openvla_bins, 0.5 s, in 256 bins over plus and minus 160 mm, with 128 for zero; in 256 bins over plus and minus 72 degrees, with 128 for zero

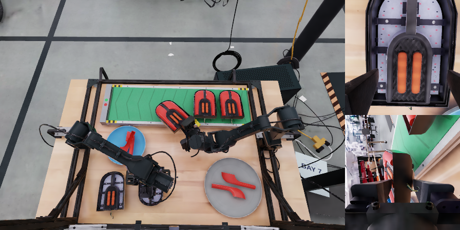R 43 47 990, -62 -45 64, 25 66 70, 41. L -98 282 912, 0 44 90, -100 -1 0, 70. Camera 1034, 0 -41 -91

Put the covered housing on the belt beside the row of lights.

125 108 137 128 142 159 0 128 128 128 128 128 128 225
